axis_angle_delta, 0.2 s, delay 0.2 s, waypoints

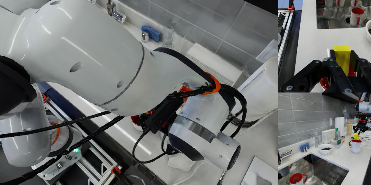R 281 -184 183, 4 83 -56, 100 -4 0, 29. Camera 82 -335 822, 34 29 -90, 66 -75 1

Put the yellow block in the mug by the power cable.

position: -0.2 0.5 0.7; rotation: 0.99 0.02 0.12 4.0; gripper: 0.0
